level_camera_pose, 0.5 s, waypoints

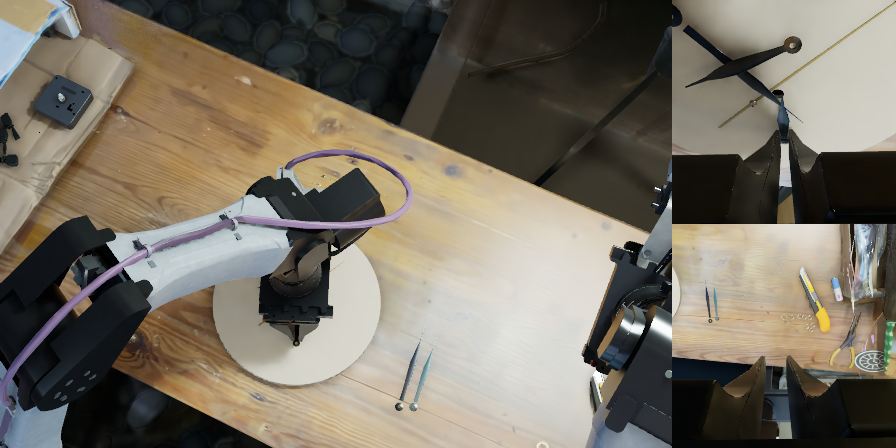R 236 790 191, 15 88 45, 94 1 -34, 16. L -45 1090 276, 1 100 -1, 100 -1 -5, 6. Camera 1111, 0 94 35, 100 0 0
R559697298515588545594501466016 L489773319501600499600499495006

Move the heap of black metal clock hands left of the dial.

L488765320506600503599495488001
